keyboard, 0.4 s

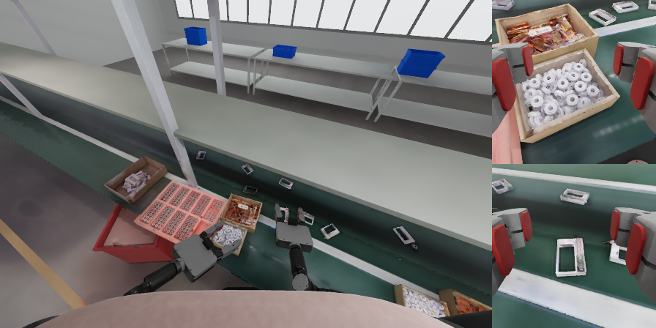R 239 830 443, 14 47 87, 98 3 -18, 106. L -71 820 304, 59 53 61, 71 3 -71, 106. Base. Camera 940, 1 73 69, 100 -1 0

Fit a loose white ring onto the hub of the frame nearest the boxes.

B 15 -9 1.0
